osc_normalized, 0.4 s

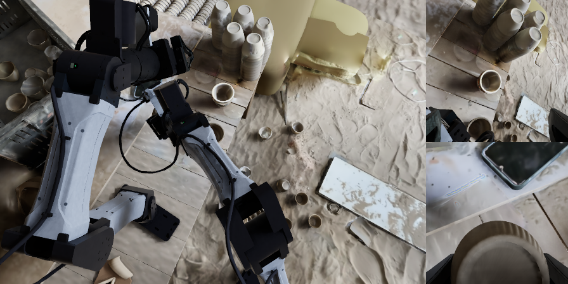R 251 308 72, 17 62 -77, 95 -30 -3, 67. L 303 278 296, 71 -2 -71, 44 -77 46, 88. Camera 48 13 785, 28 17 -94, 53 -85 0

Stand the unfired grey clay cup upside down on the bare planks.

[-0.007, 0.005, 0.003, 0.011, 0.001, 0.002, -0.28, -0.001, 0.000, -0.007, 0.002, 0.003, -0.003, -0.79]
